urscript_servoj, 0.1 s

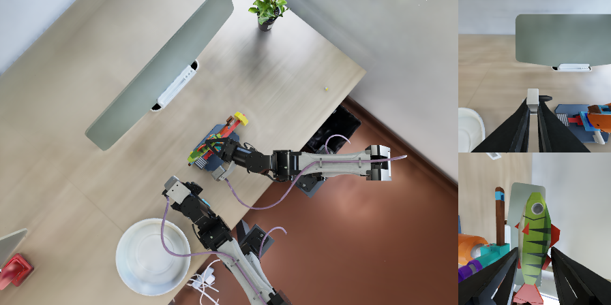R joints 40 73 54 3 21 -82, 355 4 316, 92 31 -24, 24 5 97, 47. L joints -10 66 46 -7 -8 -5, 378 179 249, 89 -2 -45, -1 -100 2, 10. Camera 240 50 1176, 7 -7 -100, -75 -66 0
servoj([0.7041, 1.2711, 0.9462, 0.0572, 0.3718, -1.4379]) # right
rq_move(121) # right
servoj([-0.1706, 1.1571, 0.8088, -0.1242, -0.1322, -0.0911]) # left
rq_move(228) # left

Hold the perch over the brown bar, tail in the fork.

servoj([0.6820, 1.2296, 0.8742, 0.2286, 0.2836, -1.5571]) # right
rq_move(246) # right
servoj([-0.2100, 1.1441, 0.8681, -0.1948, -0.1288, -0.0898]) # left
rq_move(255) # left
